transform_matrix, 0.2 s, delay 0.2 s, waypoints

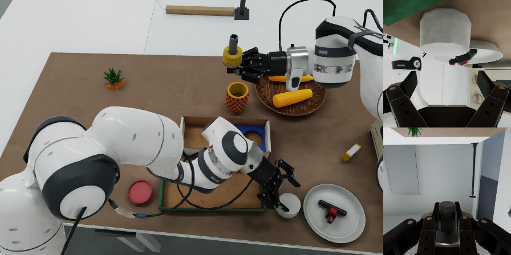R 626 -5 285, -5 100 -8, -100 -5 2, 26. L 289 -214 77, -41 -76 -51, 89 -46 -3, 87. Camera -4 16 949, 52 10 -85, 10 -99 -6
right matrix: -0.012 -0.999 -0.047 0.626 -0.077 -0.046 0.996 -0.005 -0.997 0.015 -0.076 0.285; gripper: 0.026
left matrix: 0.209 0.886 -0.414 0.289 0.463 -0.462 -0.756 -0.214 -0.861 -0.033 -0.507 0.077; gripper: 0.087

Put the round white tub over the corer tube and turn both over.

right matrix: -0.006 -0.999 -0.049 0.626 -0.066 -0.049 0.997 -0.004 -0.998 0.009 -0.066 0.285; gripper: 0.000
left matrix: 0.242 0.886 -0.395 0.283 0.468 -0.463 -0.753 -0.215 -0.850 -0.003 -0.527 0.066
